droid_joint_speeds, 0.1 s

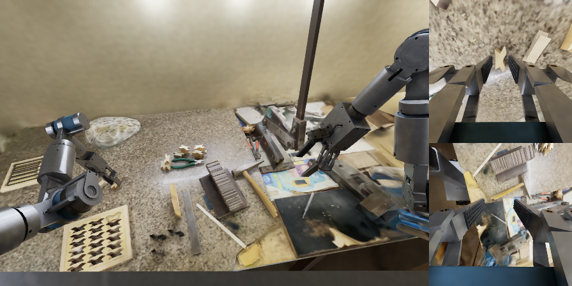R joints 162 -69 -106 -89 58 138 -53, 436 -270 327, 14 19 -97, 99 0 14, 59. L joints -136 -99 60 -54 16 90 -150, 578 448 29, 12 -15 -98, 22 97 -12, 33. Torso joints 304. Base. Camera 50 -4 806, 71 0 -71, 0 -100 0

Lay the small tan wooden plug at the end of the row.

[0.00, 0.00, 0.00, 0.00, 0.00, 0.00, 0.00, 0.36, -0.16, -0.08, -0.26, -0.02, 0.27, 0.06, 0.14, 0.58, 0.000, 0.000, 0.000, 0.00]
